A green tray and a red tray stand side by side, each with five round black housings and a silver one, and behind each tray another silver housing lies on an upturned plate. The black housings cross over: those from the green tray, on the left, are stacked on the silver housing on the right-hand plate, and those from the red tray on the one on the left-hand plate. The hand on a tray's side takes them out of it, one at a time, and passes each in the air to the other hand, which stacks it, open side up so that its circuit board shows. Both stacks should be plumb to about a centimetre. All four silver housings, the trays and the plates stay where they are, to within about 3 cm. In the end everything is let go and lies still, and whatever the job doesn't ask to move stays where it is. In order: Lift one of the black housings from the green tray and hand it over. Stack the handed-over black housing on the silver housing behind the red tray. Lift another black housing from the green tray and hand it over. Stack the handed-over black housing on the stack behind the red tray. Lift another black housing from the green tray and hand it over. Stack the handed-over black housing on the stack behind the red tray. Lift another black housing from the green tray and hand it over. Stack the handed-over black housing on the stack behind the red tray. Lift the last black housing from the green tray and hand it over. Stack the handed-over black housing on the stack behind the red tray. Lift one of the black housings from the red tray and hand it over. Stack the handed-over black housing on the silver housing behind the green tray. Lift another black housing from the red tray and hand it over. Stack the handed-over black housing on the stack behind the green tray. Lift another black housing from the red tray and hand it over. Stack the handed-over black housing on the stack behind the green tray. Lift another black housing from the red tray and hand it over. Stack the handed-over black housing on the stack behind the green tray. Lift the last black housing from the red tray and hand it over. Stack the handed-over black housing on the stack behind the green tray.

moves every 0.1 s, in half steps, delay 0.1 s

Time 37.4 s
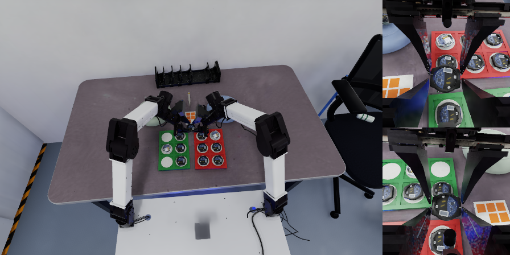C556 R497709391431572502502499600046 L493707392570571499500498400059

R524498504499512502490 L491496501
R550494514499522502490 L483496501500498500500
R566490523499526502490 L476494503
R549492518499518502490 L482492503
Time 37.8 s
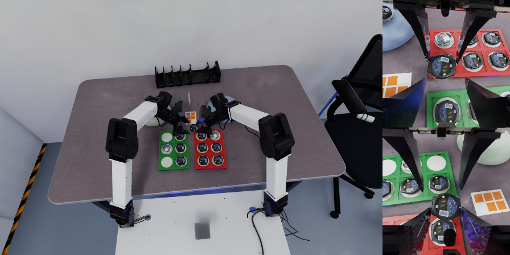C556 R505709393432572510514500599046 L491707391570571498501497400061

R546494519501516503490 L483492501504498499500
R556494522501518503490 L480494498
R570490531501520503490 L476496503
R570490531499520502490 L473498504
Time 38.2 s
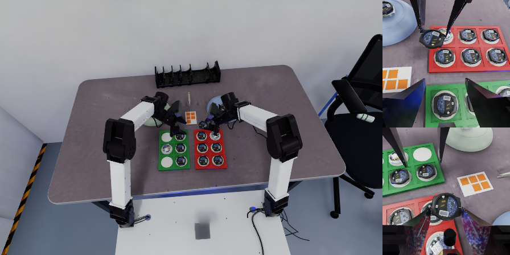C556 R515709398433572518525500597046 L488707391570572499502497400061

R568492530499520502490 L477500501503500497500
R566494530499518502490 L478500497
R567494532501518503490 L480504498503498497500
R567494532501518503490 L481506500
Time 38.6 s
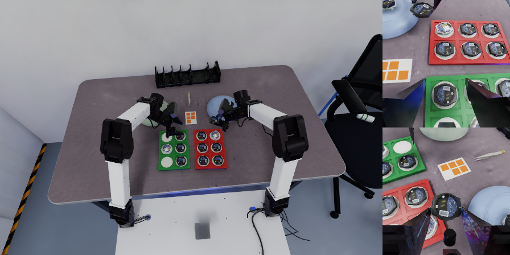C556 R529709404436572526538500593046 L483709390570571500504496400061

R565494532501518503490 L482506503
R562494535499518504490 L485508501
R563494539499520504490 L487512502504500499500
R560496536499518504490 L491512501
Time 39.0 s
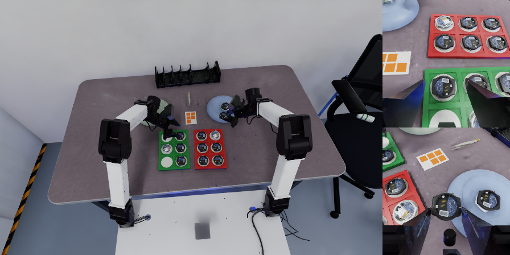C556 R542709412440572535550500587046 L480712389570571500504496400061

R536496520499510502490 L494506504
R528498517499508502490 L496506505
R529500522499510502490 L496508505504498499500
R534500524499512502490 L497512503
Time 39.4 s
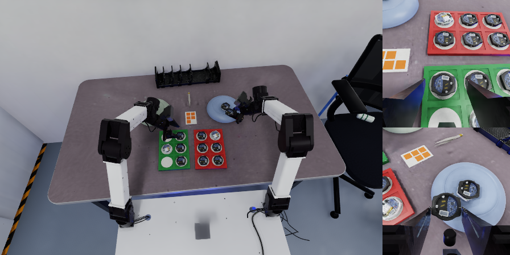C556 R549709416442572539556500583046 L480714389570571501504497400061

R527498519499510502490 L498508506
R522498517501508503490 L498504506
R515498513 L499506504
R511500512 L497506503
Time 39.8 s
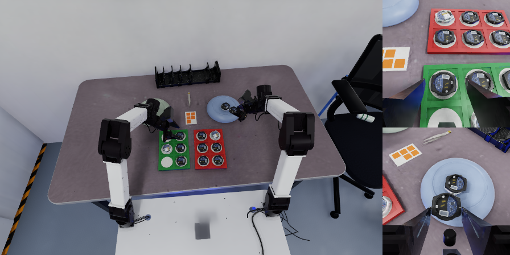C556 R553710419444572542560501580046 L480715389570571502505498400061

R506500513502504501490 L496506505
R508502515 L497506503
R507500517499506502490 L497506503
R508502515 L499506504
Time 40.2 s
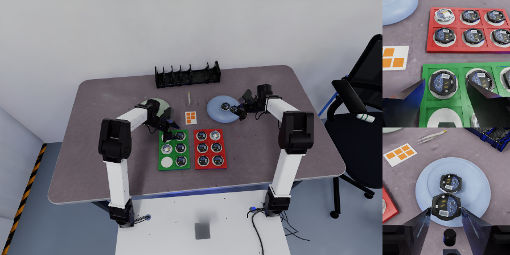C556 R554710422445572543562500579046 L480716389570571502505498400061

R506500508 L498504506
R505498504 L497502503
R503496503 L497500503
R503496503 L497500503
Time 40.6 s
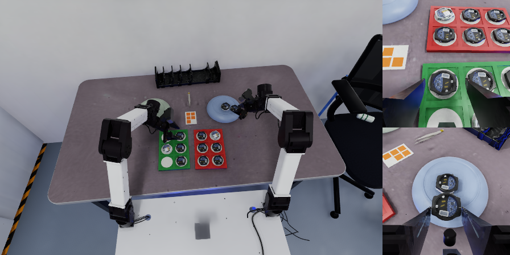C556 R554711423445571543563501578046 L480717389570571502505498400061

L499500504
L497500503
hold
hold
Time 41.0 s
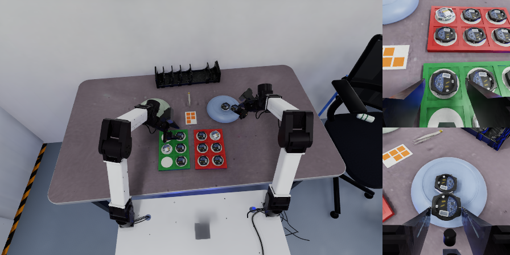C556 R555710423445571544563501578046 L479717390570571503505498400061

hold
hold
R484500510 L500504500
R470500520 L499508502
R452502533 L499518502
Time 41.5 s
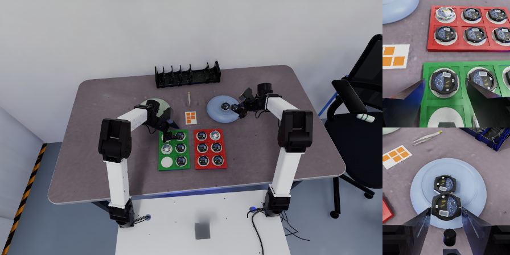C556 R552710425444571543563502578046 L479717390570571503505499400061

R442504542 L499528502
R455510534 L499526502
R472514521499504496490 L499520504
R492514512 L499512502
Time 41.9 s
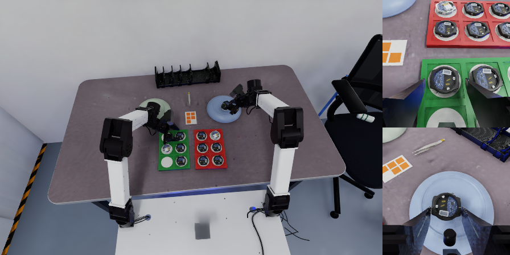C556 R544712431445572543562502578046 L479721390570571503505498400061

R495512509 L500508500500498500500
R498508506 L500506500
R499506504 L499504502
R499504504503500499516 L499502502500500500472
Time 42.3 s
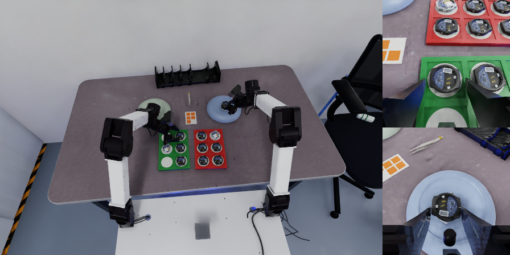C556 R543713432446572543563501577046 L479722390570571503506499400061

R499504502501500498516 L499502502500500500472
R499504502501500498511 L500502500498500499484
R500504500 L500500500500500500488
L500500500500500500488
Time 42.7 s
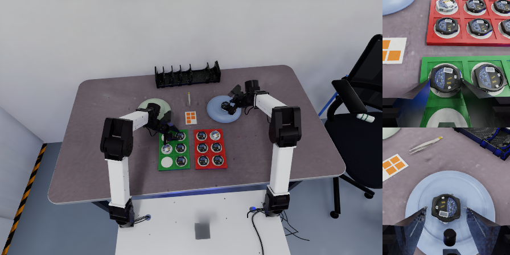C556 R543713432446572544563501577060 L479722390570571503506499400046

L500500500500500500488
hold
R502494492500492500500 L500496500
R507486483500484500500 L500492500
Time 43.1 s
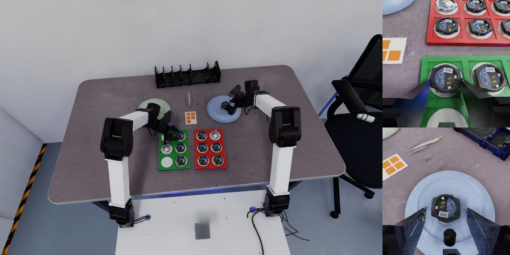C556 R543714432446572543562500578060 L479722390570571503506499400046

R502470463499474502500 L502482501500502500490
R491458444501468503500 L504472501
R470458436501468503500 L506466500500504500490
R459470432499472502500 L509468499
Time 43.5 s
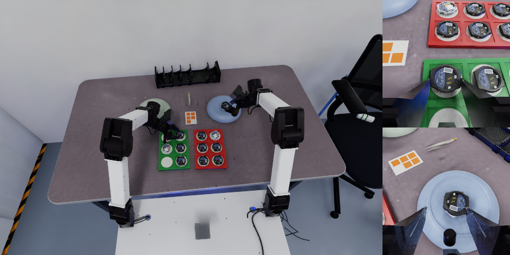C556 R542708424439572534549500587060 L479719391570571503505498400046

R454480435499474502500 L511472497
R450482440499476502500 L516472497
R448484441499476502500 L518472497500502500490
R449486444499476504500 L517474499
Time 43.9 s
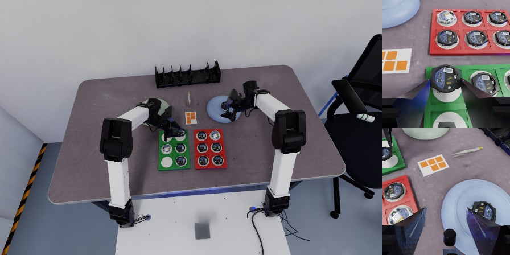C556 R533706412435572524535500594060 L482714391571571502504499400046

R446488445499476504500 L519476500500502500490
R444490444499476504500 L521478500
R446490447499476502500 L521478500498502499490
R445492449499476502500 L521480500
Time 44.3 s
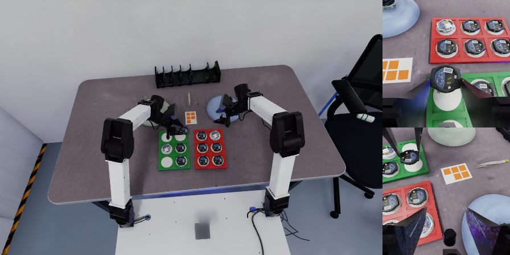C556 R522705402432572514520501598060 L485710391571571501502499400046

R443494450499478502500 L523484499497502501490
R443496450499478504500 L526490498
R450496461499484504500 L521492499
R458498474499488504500 L517494499
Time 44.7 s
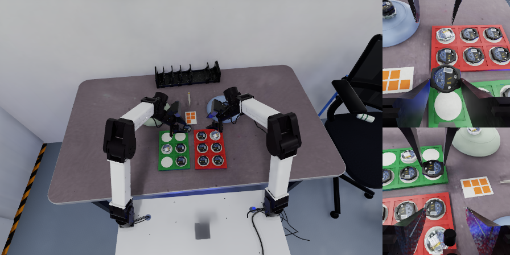C556 R512705394431572505507501600060 L490707392571571500501499400046

R464498480499492504500 L515496500500500500490
R471500486499494502500 L513498500
R475498488 L510498501
R485498493 L508498502
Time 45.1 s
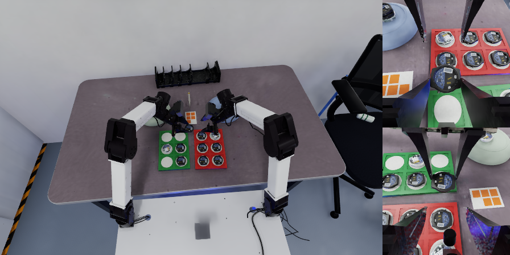C556 R506706391430571501502500600060 L492707392571571499501498400046

R490498499 L508500502
R489502501 L508500502
R485502500 L508500501
R485500501 L508498501500502500490
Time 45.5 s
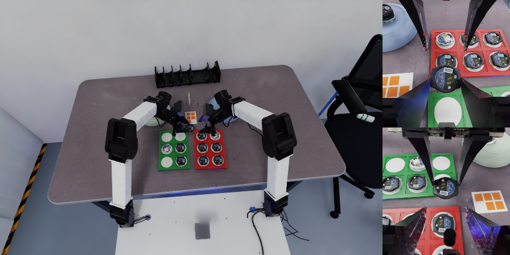C556 R504706391430571501502500600060 L493707392571571499501498400046

R485500501 L508498502
R489500503 L506500500
R495498503 L505500497
R499496502
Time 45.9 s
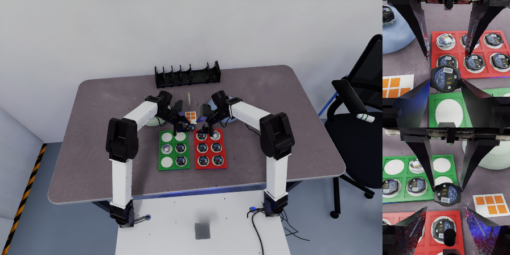C556 R502707391430571501502500600060 L493706392571571499500498400046

R499496502
R499496502
R500496500
hold
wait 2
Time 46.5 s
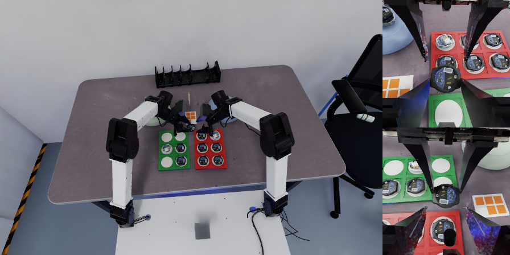C556 R502707391430571501503500600060 L494706392571571499500498400046

R494502500
R487504500
R479508501
R476512503500498500500
R480510502
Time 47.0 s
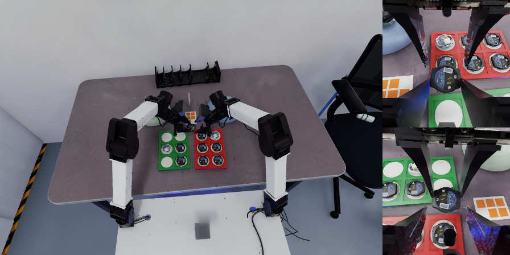C556 R499708391430571501502501600060 L494706392571571499500498400046

R487506502
R491502501503500499500
R495502503
R497502503503500499473
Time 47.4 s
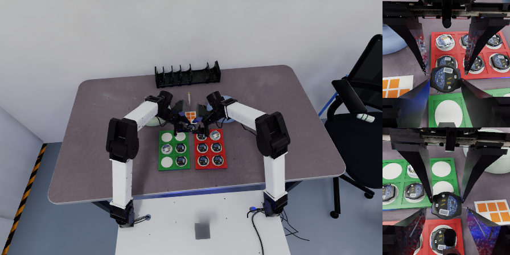C556 R497709391430572501502500600060 L494706392571571499500498400046

R499502502500500500473
R497502501500500500484
R497502501500500500488
R497502501500500500488
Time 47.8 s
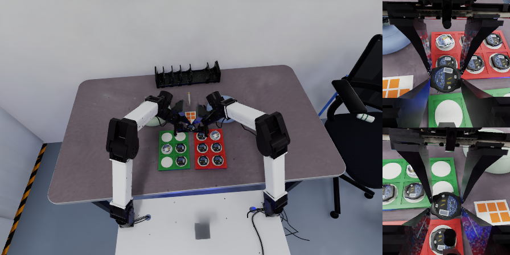C556 R497709391430572501502500600046 L494706392571571499500498400046

R499500502500500500488
L500500500500500500516
L498500499500500500516
R512500502500506500490 L494498498500498500512
R526500504500512500490 L488498498500496500500
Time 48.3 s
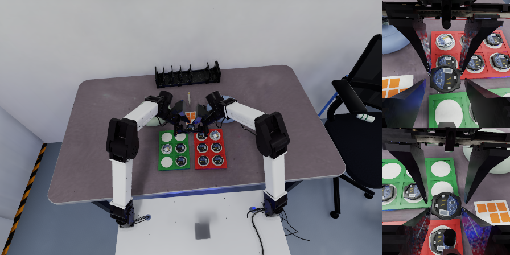C556 R497709391430572502502500600046 L493707392570571499500498400060

R553496513500522500490 L477494495500492500500
R569492522502528501490 L471492491503490499500
R549494518502520501490 L478492495503492499500
R546494519502516501490 L482496492503492499500
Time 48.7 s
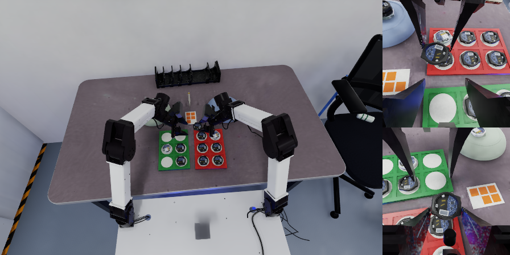C556 R507709394431572512517500599046 L489706389570571501504497400061

R558494523499516502490 L480498483502492501500
R572492530500520500490 L477498480502492501500
R570492529500520500490 L478498483504492501500
R569492528499518502490 L479502481504490501500
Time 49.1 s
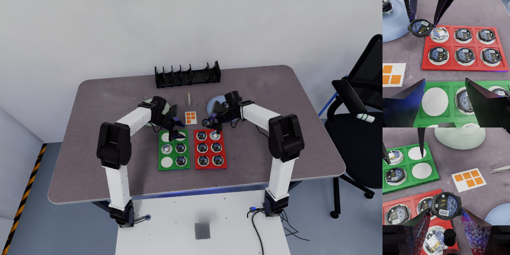C556 R519708399433572519528500596046 L486707384570571503508497400061

R568494530499518502490 L480502479504490501500
R569494528499518502490 L481504479503490499500
R567494528499518502490 L483506480503492499500
R566494530499518502490 L483506480502492501500
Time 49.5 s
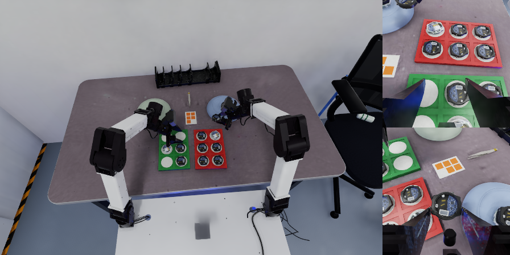C556 R532708406436572528541500591046 L483709379570571506512497401061

R564494531499518502490 L486506479504492501500
R564494535499520502490 L486508479504490501500
R560496534499518502490 L487510481504490501500
R538498520499510502490 L492506493504494499500
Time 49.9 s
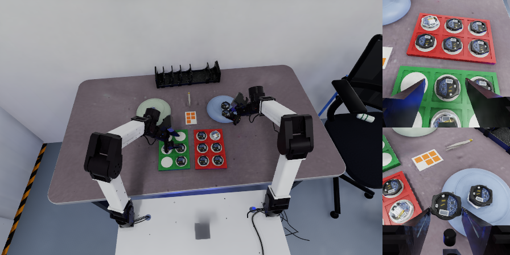C556 R544707413440571536552500585046 L481711373570571509517497401061

R530500518500510500490 L493508502504496499500
R529502520499510502490 L495510503
R534500524500512500490 L496512501502496501500
R529500520500510500490 L496510501
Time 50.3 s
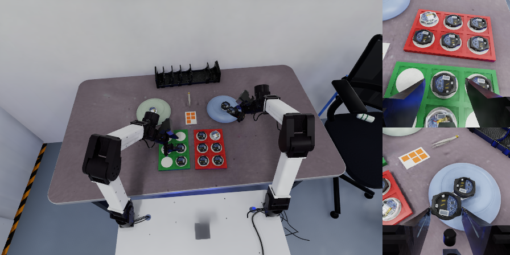C556 R550707417442571540558501582046 L481713372570571511518497402061

R522498516500506500490 L495508503
R517500512 L497506503
R511502510500504500490 L496506505
R508504509 L496508505
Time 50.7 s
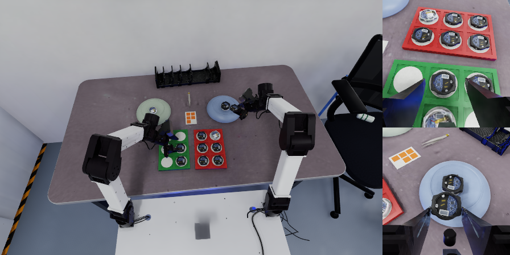C556 R553707420444571542560501580046 L481714372570571511518498402061

R508506513500506500490 L496508505
R510504514500506500490 L496508505
R510504516 L496508505
R508502509 L495504503
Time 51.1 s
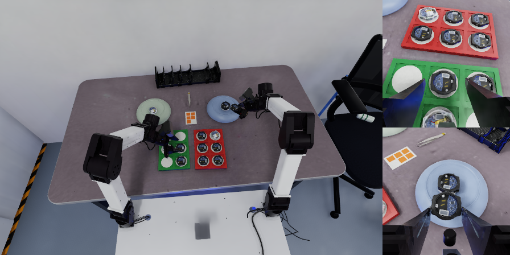C556 R554708423444571543562501578046 L481716372570571511518498402061

R505500504 L495502503
L496500505
L496498505
L496498505
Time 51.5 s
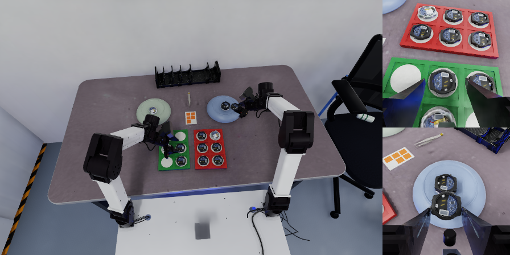C556 R554708423445571544562501578046 L480716371569571511518497402061

L496498505
L499498504
hold
hold
hold
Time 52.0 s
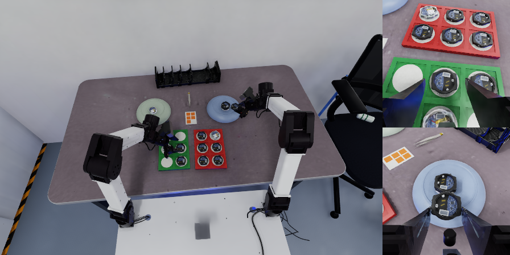C556 R555708423445571544563501578046 L480716372569571512519498402061

hold
R486500510 L499506502
R472500521 L499510502
R452504533498502499490 L499522502500498500500
R441506540 L502530501
R460504525 L501522503
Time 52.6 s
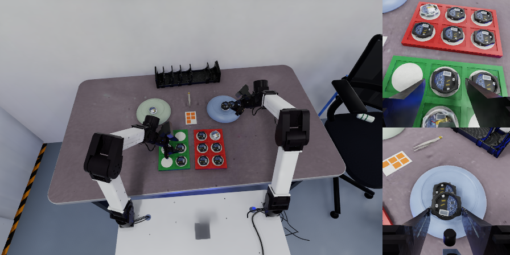C556 R547709429445572544563500578046 L480719372569571513520498402061

R477508514 L501514503
R485512514 L501514503
R484516512501500498490 L500514500
R489512507 L500510500
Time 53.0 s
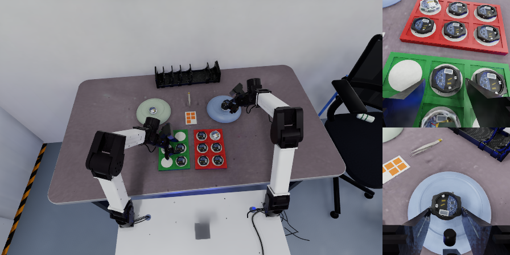C556 R544711431446572543563501578046 L480721373569571513520499402061

R494506504 L501506498
R497504503 L501506498
R497502501500500500516 L501506498498500499472
R497504501500500500516 L502504501500500500472
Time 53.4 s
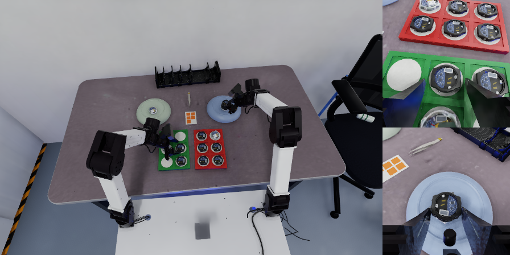C556 R543712432446572544563500578049 L480722373569571513520499402049

R496504499500500500511 L503504499500500500485
R496502499 L500504500500500500488
L500502500498500499488
L501502498498500499488
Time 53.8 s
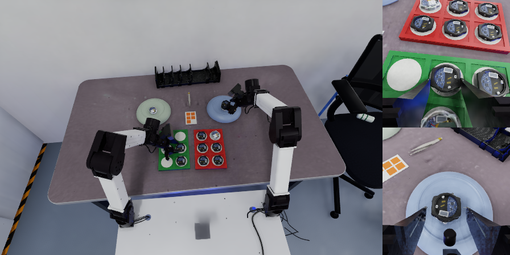C556 R543712432446572544563500578060 L480722373569571514520499402046

hold
R504492493500492500500 L500496500500502500490
R509482486500484500500 L500490500500504500490
R502470463499474502500 L503478503500508500490
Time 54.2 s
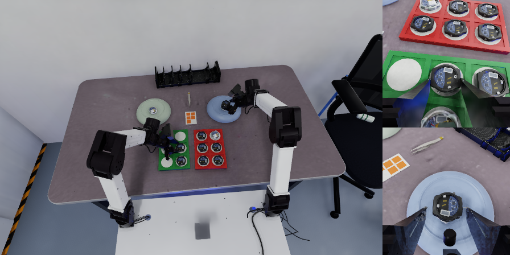C556 R544711431445573541560500580060 L480722373569571513520499402046

R489462444501468503500 L506468506500510500490
R469464433501466503500 L509466511500510500490
R457474431499470502500 L513468513499510497490
R454484435499474502500 L513472513499508497490
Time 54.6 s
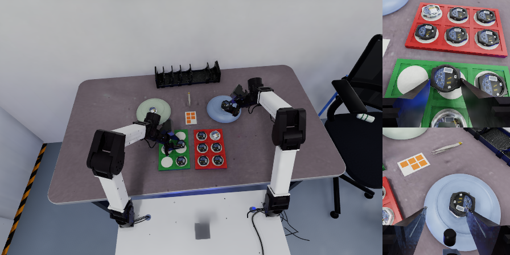C556 R540706420438572531545500589060 L481716376569572510516499401046

R451486438501474503500 L517474514499508497490
R448488441501474503500 L520476517499510497490
R446488445499476502500 L518478516499510497490
R446490447499476502500 L518480516499510497490
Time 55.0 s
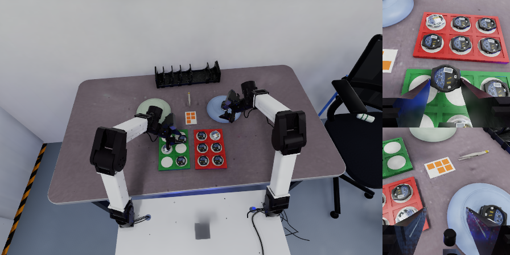C556 R530704409434572521531501595060 L484712381570571508512499401046

R444492444499474502500 L521482519499510497490
R446494447501476504500 L522484517499508497490
R443496448501476504500 L522484517499508497490
R440496451501476504500 L523484520499510497490
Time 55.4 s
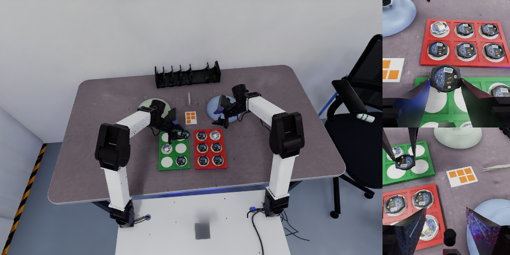C556 R520705400432572511517501598060 L487709386570571505508499400046

R441496454501478503500 L522486517499510497490
R448498464499482502500 L519488512496508499490
R458500474499488502500 L518490510496506499490
R466500483499490502500 L517492507499506497490
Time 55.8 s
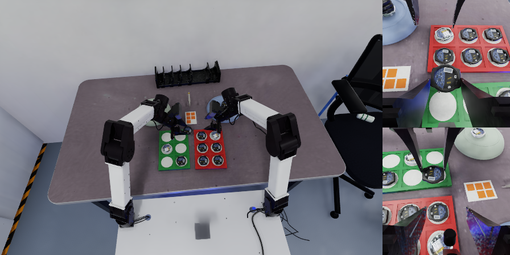C556 R510705393430572504506501600060 L490708390570572502504499400046

R473502487499494502500 L513494504499506497490
R478502491499496502500 L512494502499506497490
R485498493 L509494499
R489502496 L509496497
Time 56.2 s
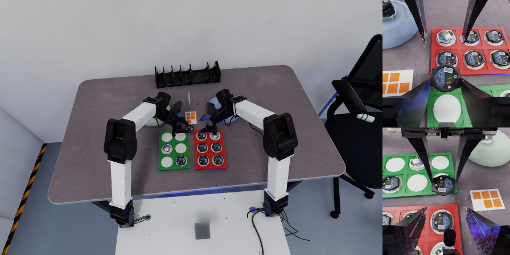C556 R506705391430571502502500600060 L491707391570572501502499400046

R488504498 L511496499
R485506500 L511496499
R485504500 L511494499
R485502501 L511494499
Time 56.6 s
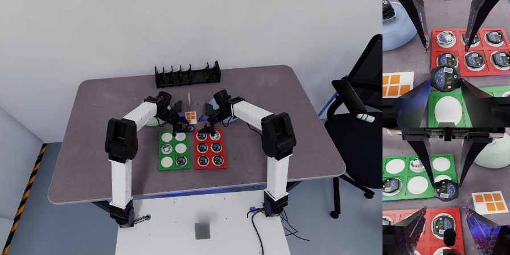C556 R503707391430571501502501600060 L492707392570572500502499400046

R489500503 L509496499
R493498502 L508498496
L506498496
L506498496
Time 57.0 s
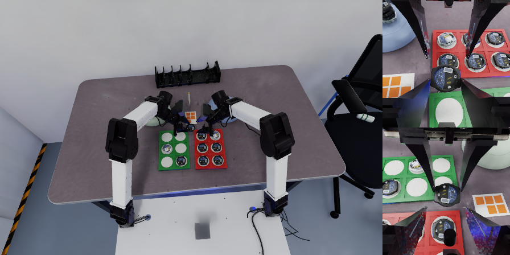C556 R502707391430571501503501600060 L493707392570572500502499400046

L505498497
L505498497
L503498497
L503496497
hold
